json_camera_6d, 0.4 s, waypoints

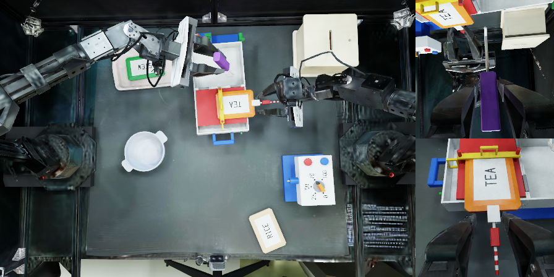R 143 -94 755, -80 10 59, -7 -99 8, 31. L 31 -175 647, 85 14 51, 12 -99 8, 20. Camera 871, -2 -7 -100
{"right": {"position": [0.143, -0.094, 0.755], "rotation": [-0.591, -0.022, -0.806, -0.068, -0.995, 0.078], "gripper": 0.031}, "left": {"position": [0.031, -0.175, 0.647], "rotation": [-0.514, 0.005, 0.858, 0.116, -0.990, 0.075], "gripper": 0.020}}

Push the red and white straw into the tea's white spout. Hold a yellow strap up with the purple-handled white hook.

{"right": {"position": [0.142, -0.098, 0.757], "rotation": [-0.590, -0.015, -0.807, -0.071, -0.995, 0.070], "gripper": 0.030}, "left": {"position": [0.032, -0.175, 0.647], "rotation": [-0.513, 0.005, 0.859, 0.116, -0.990, 0.075], "gripper": 0.000}}
